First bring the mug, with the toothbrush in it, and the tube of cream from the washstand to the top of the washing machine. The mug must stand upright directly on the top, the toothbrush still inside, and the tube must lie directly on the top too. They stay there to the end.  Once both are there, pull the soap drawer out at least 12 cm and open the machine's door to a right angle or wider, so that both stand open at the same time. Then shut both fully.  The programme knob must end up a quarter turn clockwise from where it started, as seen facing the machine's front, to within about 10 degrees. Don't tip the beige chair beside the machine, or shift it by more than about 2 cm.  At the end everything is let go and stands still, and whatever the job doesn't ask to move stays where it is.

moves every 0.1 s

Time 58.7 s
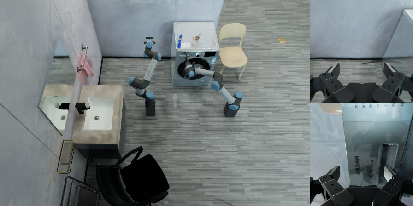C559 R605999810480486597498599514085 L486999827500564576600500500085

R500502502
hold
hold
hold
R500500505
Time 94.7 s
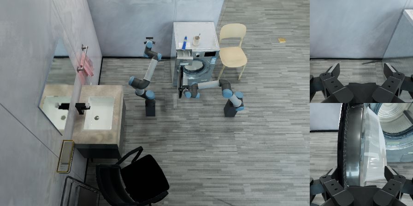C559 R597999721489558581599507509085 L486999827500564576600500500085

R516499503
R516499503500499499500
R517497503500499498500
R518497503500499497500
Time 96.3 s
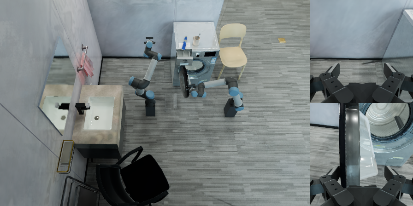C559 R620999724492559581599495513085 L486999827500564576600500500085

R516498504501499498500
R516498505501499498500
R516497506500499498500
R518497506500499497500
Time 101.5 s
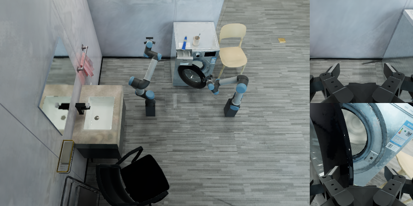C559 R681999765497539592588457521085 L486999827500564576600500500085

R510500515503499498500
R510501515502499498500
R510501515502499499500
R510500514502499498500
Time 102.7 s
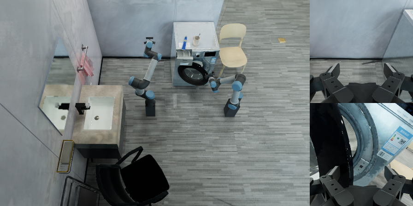C559 R689999781495531595585451520085 L486999827500564576600500500085

R507501514502499498500
R507501514502499498500
R506501514502499499500
R506501515503499499500
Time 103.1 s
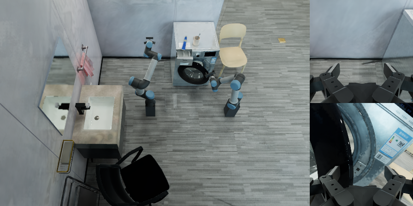C559 R691999786495528596583449520085 L486999827500564576600500500085

R506500515503499499500
R506500516503499499500
R506500516502499499500
R506501516502499499500
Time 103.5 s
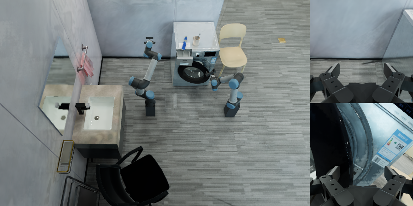C559 R693999792494525597583447519085 L486999827500564576600500500085

R505500514502499499500
R505500514503499500500
R504499515503499500500
R504499517503499500500
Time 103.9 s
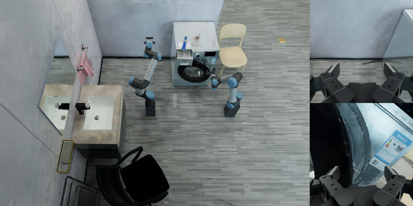C559 R695999797493522597582446518085 L486999827500564576600500500085

R503499517503499499500
R503499516503499499500
R503499516503499499500
R503498516503499500500
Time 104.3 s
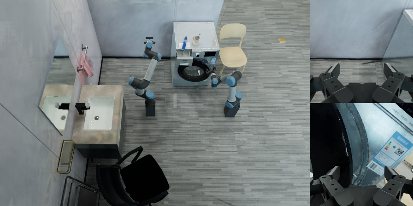C559 R696999803492518598581444517085 L486999827500564576600500500085

R503499515
R502499514502499500500
R501499513502499500500
R501498512
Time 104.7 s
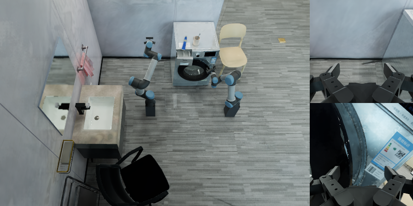C559 R697999808491516598581443517085 L486999827500564576600500500085

R501498511502499500500
R501499510
R501499509502499500500
R501499508
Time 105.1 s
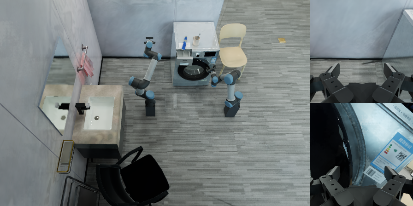C559 R697999811490514598580443516085 L486999827500564576600500500085

R501499507502499500500
R500499506
R500499505
R500498505501500500500
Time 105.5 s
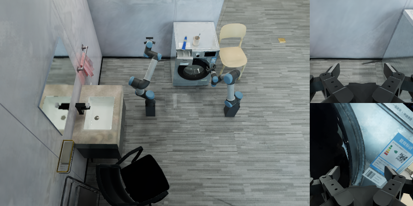C559 R697999813489513599580443516085 L486999827500564576600500500085

R501499505
R501499505
R501499504501500500500
R500499504
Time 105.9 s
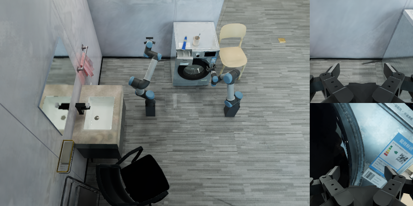C559 R697999814489512599580442516085 L486999827500564576600500500085

R500499503
R500499503
R501499503501499501500
R501499504
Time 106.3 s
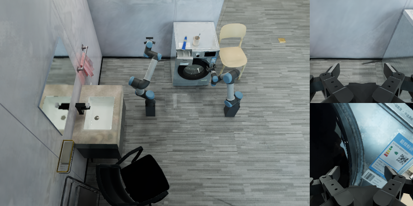C559 R697999815489511599580443515085 L486999827500564576600500500085

R501499504
R500500503
R500500503
R500500503501500499500
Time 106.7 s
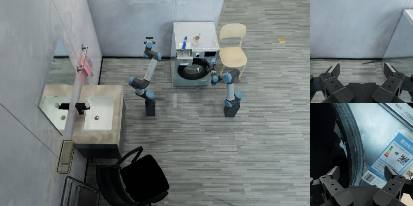C559 R697999817489511599580443516085 L486999827500564576600500500085

R501499503
R501499503
R501499502
hold
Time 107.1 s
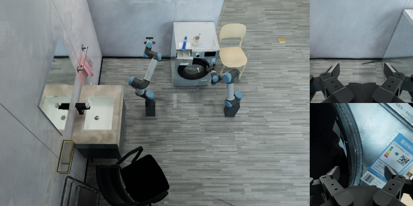C559 R698999817489510599580442515085 L486999827500564576600500500085

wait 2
R500499501
R500499502
R500499503
R500500503501500500500
R500500503
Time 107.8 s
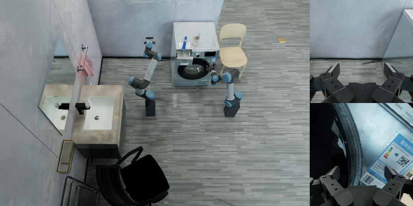C559 R698999818489509599580442515085 L486999827500564576600500500085

R500501503
R500500503
R500501503
R500500502501499500500
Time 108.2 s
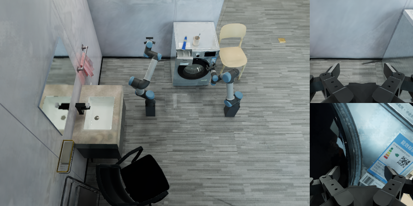C559 R698999819489509599580442515085 L486999827500564576600500500085

R500500502
R500500502
R500501502
R500501502
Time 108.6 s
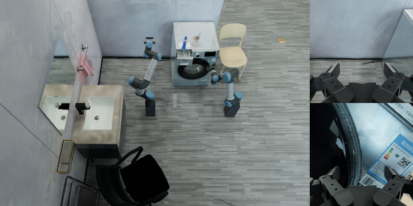C559 R698999820488508599580442515085 L486999827500564576600500500085

R500501503
R500500500
hold
hold
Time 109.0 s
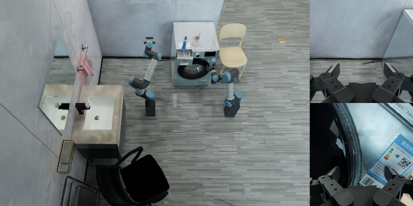C559 R698999820488508599580442515085 L486999827500564576600500500085

hold
hold
R500490492500500500460
R500480483500500500460
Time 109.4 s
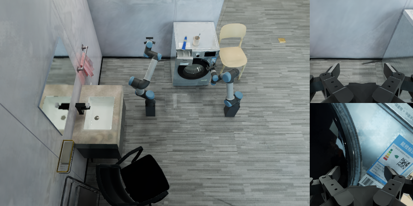C559 R698999819488508599580442515077 L486999827500564576600500500085

R501472476500500500460
R501473475500500500460
R501483483500500500460
R500493492500500500460
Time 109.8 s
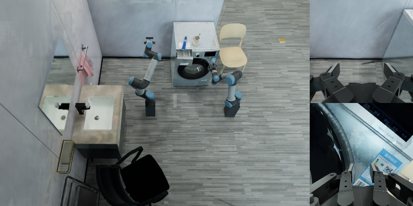C559 R698999812488508599580442514024 L486999827500564576600500500085

R500500499500500500469
R500500499500500500483
hold
hold
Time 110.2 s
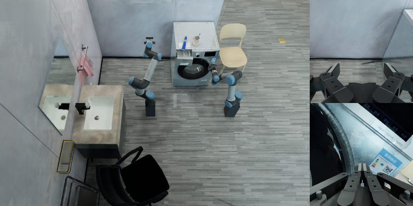C559 R698999812488508599580441514001 L486999827500564576600500500085

hold
R497500498499500501500
R489498495498499504499
R477495489495499508499
R465491483493499512499
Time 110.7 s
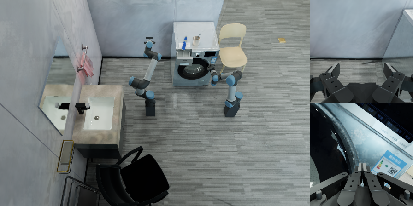C559 R693999809487511598583447517001 L486999827500564576600500500085

R455487475491500515499
R450483467491500517499
R447479459491500518499
R448475452491500518499
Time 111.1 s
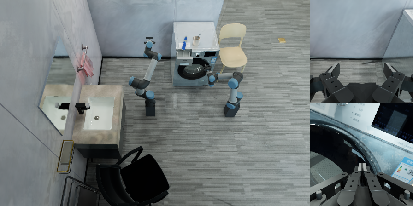C559 R674999797483519597592468522001 L486999827500564576600500500085

R450472447491501518499
R455469443492502517499
R462468443493502516499
R469469446494502514499
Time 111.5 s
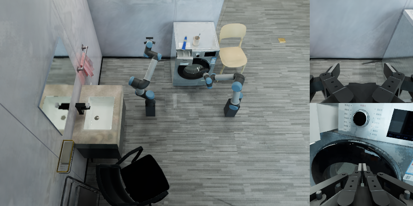C559 R658999778481525595597489522001 L486999827500564576600500500085

R477472453496501511499
R484477463497501508499
R491484477499500505499
R496492490499500503499
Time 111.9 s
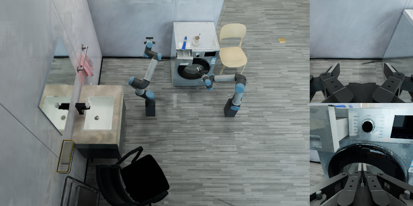C559 R652999766479526594598499522001 L486999827500564576600500500085

R499496498
R499498500
R499498500
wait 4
R496498501
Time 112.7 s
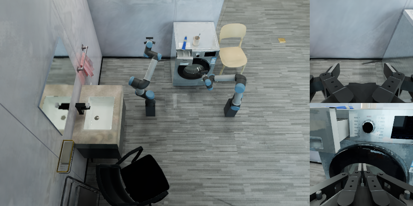C559 R652999765479526594598500522001 L486999827500564576600500500085

R484492504502500501499
R468485509503500501499
R453480513504500501499
R443477515505500501499
